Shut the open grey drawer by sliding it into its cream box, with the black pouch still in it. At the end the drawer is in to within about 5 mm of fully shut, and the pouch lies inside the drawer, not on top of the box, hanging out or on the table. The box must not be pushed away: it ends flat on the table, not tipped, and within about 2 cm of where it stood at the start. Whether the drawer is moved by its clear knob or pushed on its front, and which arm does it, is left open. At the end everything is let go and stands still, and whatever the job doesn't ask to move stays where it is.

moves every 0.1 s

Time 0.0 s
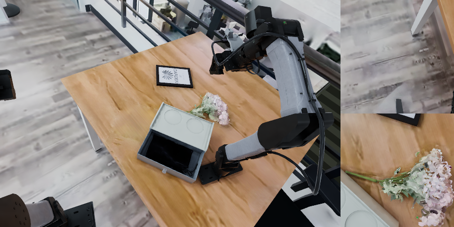C553 R568606383482589541593502536094 L408602323480586546592501538094

L513503496501502500500
L526507492502505500500
L538508487504507500500
L542502485507506502500
L541499486509505502500
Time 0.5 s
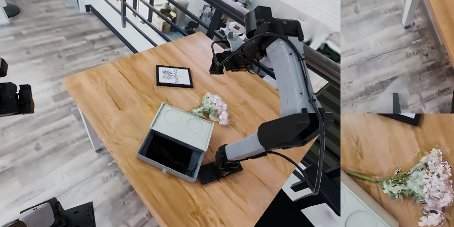C553 R568606383482589541593502536094 L421607319487587548596499529094

L527498492508502502500
L524501493507501501500
L526503494507501501500
L534506491507503501500
L523500492507500501500
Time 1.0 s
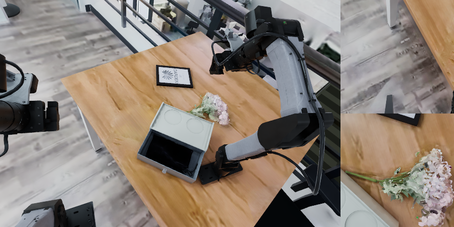C553 R568606383482589541593502536094 L436611314493585553599497517094

L521500492507499501500
L523502493507499501500
L532507491507501501500
L520502493507497501500
L517501494508495500500
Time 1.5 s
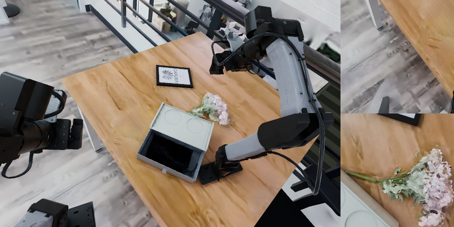C553 R568606383482589541593502536094 L450614309498583556600498506094

L518503495508494500500
L528506492509498500500
L517502495508495500500
L514502496509492499500
L515504495509492499500
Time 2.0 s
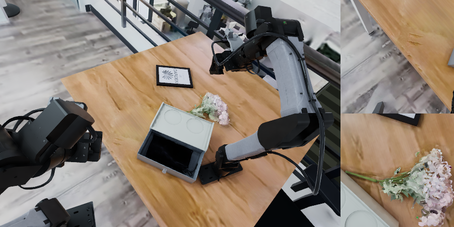C553 R568606383482589541593502536094 L462617306502580560600497499094

L525509491508497500500
L513506495507494500500
L512507497506493501500
L517509497507495502500
L526512493507499502500
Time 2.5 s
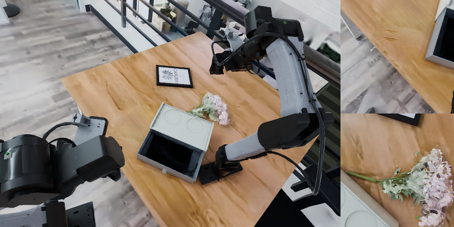C553 R568606383482589541593502536094 L476621301509577563600496491094

L517509497506497502500
L518507499508497500500
L524506499509499498500
L532509495509502498500
L524506499508500498500
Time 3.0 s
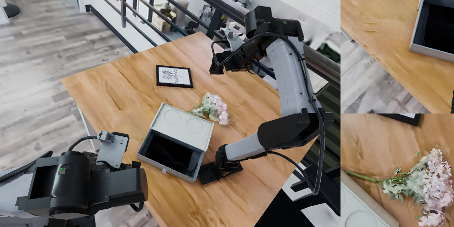C553 R568606383482589541593502536094 L488628297510575565599499485094

L525506500509500497500
L529509499509501498500
L535510497509503497500
L527507500508502498500
L527509500509502497500
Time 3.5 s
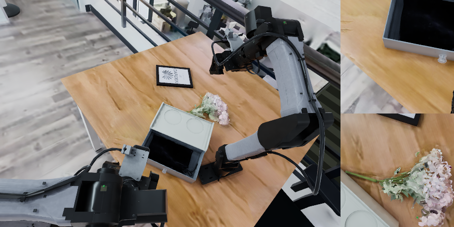C553 R568606383482589541593502536094 L500634294514573567598500480094

L530510499509503497500
L536515497509505498500
L527510500508503498500
L527511501509504498500
L528513501509505498500
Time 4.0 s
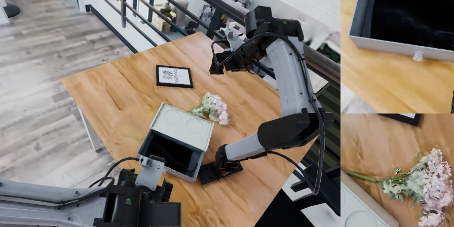C553 R568606383482589541593502536094 L511641292520570569596498474094

L529517500509506500500
L526515501509505500500
L520512503508504499500
L515510505508503498500
L510510506508503499500
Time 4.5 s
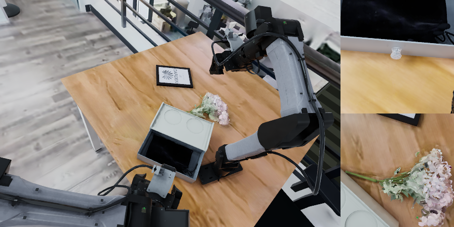C553 R568606383482589541593502536094 L519649291525568569595499467094

L508508506508503500500
L507505506507502500500
L506504506507501500500
L505504506507501500500
L503505507507501501500
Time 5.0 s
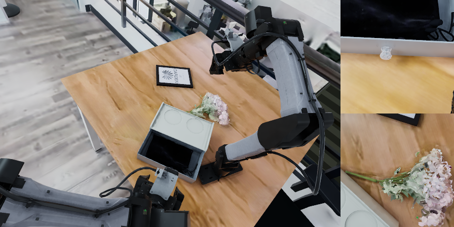C553 R568606383482589541593502536094 L522653291528566570593498464094

L502505507506501501500
L501502507506500501500
L500500506506499501500
L499499505505499501500
L498499506505498502500
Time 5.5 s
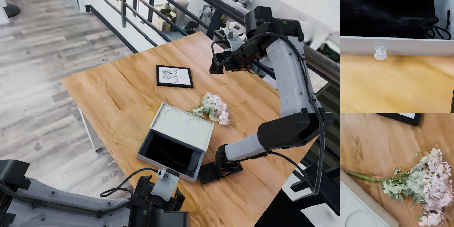C553 R568606383482589541593502536094 L523654291530565570592498462094

L497498507505498502500
L497498506505498502500
L497498505505499501500
L498498504504499501500
L498499502
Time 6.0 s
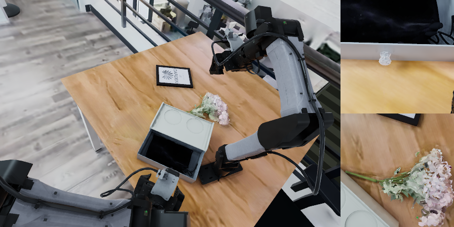C553 R568606383482589541593502536094 L523654292529563572593500463094

hold
hold
hold
hold
L499512504
L499523508
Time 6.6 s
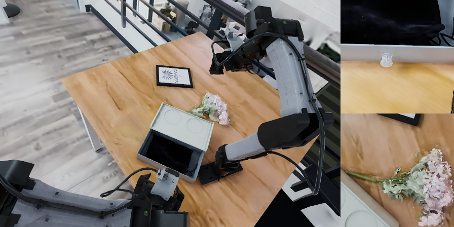C553 R568606383482589541593502536094 L522655293528562574593502463094

L500532512
L503532516498500499500
L509527518498500496500
L514525519497501495500
L518521521497502495500
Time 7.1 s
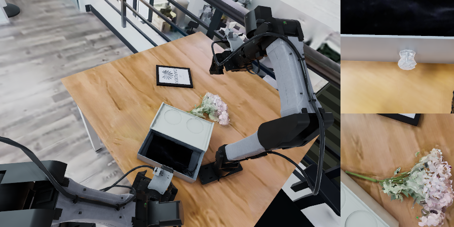C553 R568606383482589541593502536094 L520668300522562575594507466094

L520517524496503495500
L522509524497504494500
L522503522497504494500
L524500523497505495500
L526498526497505495500
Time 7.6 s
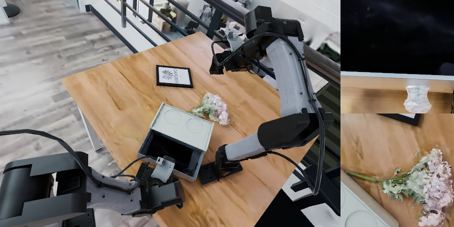C553 R568606383482589541593502536094 L522673310521563575594508467094

L529495533497504494500
L533490537498503492500
L534488537499504492500
L534488535500504491500
L530488526500504491500
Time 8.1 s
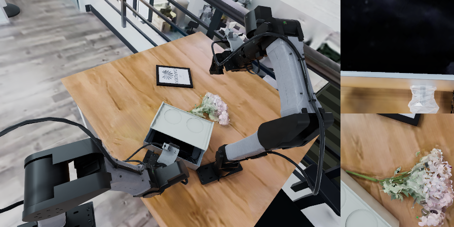C553 R568606383482589541593502536094 L526675323520565573594508467094

L529487523500504491500
L528487521500504491500
L527487522500503491500
L526487521500503491500
L523487517500502491500
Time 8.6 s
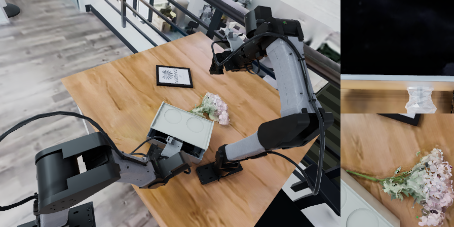C553 R568606383482589541593502536094 L529675329521565573594508466094

L523487515501502491500
L522487515501502491500
L522487516500502491500
L522487517500502491500
L521487517500502491500
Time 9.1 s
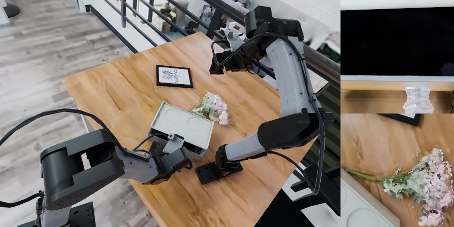C553 R568606383482589541593502536094 L531675332521565573593508465094

L520488513501502491500
L519488511501502491500
L519488509501502491500
L518487509501502491500
L518487509501502491500
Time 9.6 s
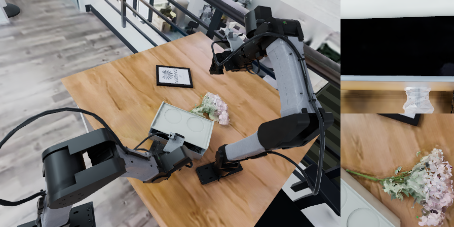C553 R568606383482589541593502536094 L531675333521565573593508465094

L518487509501502491500
L517488508501502492500
L514489505501502493500
L510492502500502496500
L505496500
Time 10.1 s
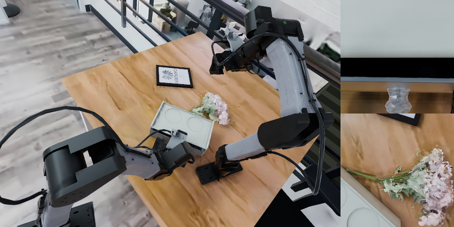C553 R568606383482589541593502536094 L535672335527563573593502464094

L502499499
hold
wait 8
L495496490
L492492480
L487480468
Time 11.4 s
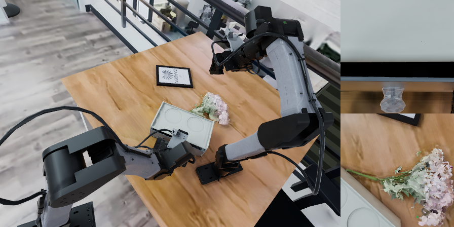C553 R568606383482589541593502536094 L536671334529563572593500463094

L480468459
L477459458
L474456464500496503500
L471463472499494506500
L472466478499494507500
